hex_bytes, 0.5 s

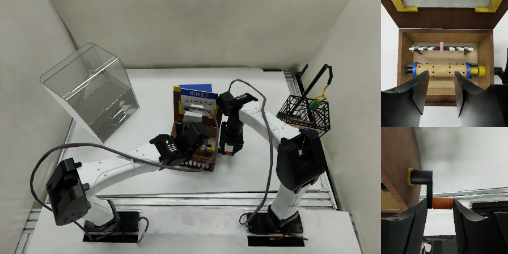R 144 776 333, -3 100 -9, 98 1 -18, 35. L -4 700 364, 14 59 80, 99 -1 -17, 37. Camera 882, -1 87 50, 100 1 0

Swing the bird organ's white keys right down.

8487EC7D181587280DFFA80E7E2A7A8008007EB91B
